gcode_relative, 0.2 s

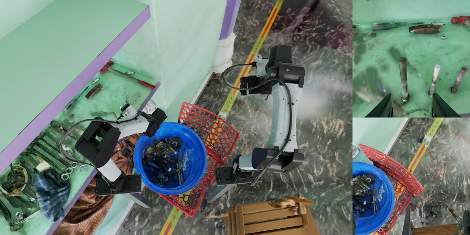R 269 -326 306, 48 0 -88, -2 -100 -2, 98. L 294 237 113, 62 72 -32, 76 -65 1, 37. Camera -194 15 946, 49 -3 -87, -8 -100 -1

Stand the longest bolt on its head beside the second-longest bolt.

T2 G91 G1 X0.1 Y-0.3 Z0.4 A0.0 B0.0 C0.0 S38.2
